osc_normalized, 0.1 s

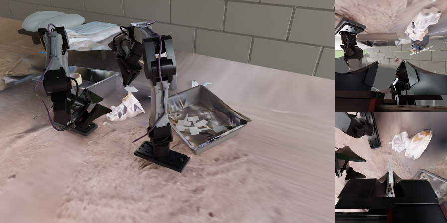R 148 26 237, -15 51 -85, 94 -19 -29, 11. L 2 35 197, 65 -34 -68, 51 86 6, 87. Camera -699 -635 790, 73 39 -56, 47 -88 -1

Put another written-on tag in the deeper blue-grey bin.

[0.010, 0.088, 0.000, -0.001, -0.099, 0.042, 1.00, 0.000, 0.000, 0.000, 0.000, 0.000, 0.000, -1.00]
